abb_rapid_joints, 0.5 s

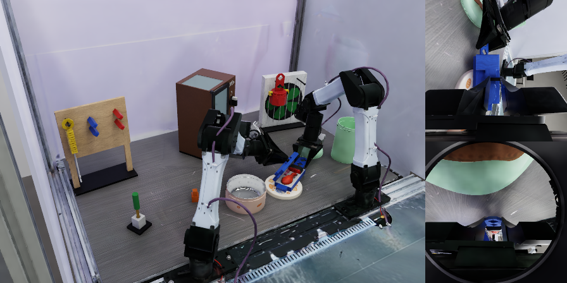R joints -5 107 65 -58 -14 56, 265 -260 28, -14 24 -96, -88 -48 0, 38. L joints -45 120 69 26 47 -47, 251 -147 97, -8 -95 -29, -42 -23 88, 22. Camera -624 606 853, 75 -40 -52, -47 -88 0
T_ROB_R: MoveAbsJ [-4.9,106.6,64.8,-57.7,-13.5,55.6], vmax, fine, tool0;
T_ROB_R: g_MoveTo 38.1;
T_ROB_L: MoveAbsJ [-45.4,120.2,68.9,26.2,46.7,-47.5], vmax, fine, tool0;
T_ROB_L: g_MoveTo 21.9;

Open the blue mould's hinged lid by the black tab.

T_ROB_R: g_MoveTo 0.0;
T_ROB_L: MoveAbsJ [-46.3,116.0,73.6,7.7,37.6,-32.4], vmax, fine, tool0;
T_ROB_L: g_MoveTo 80.3;
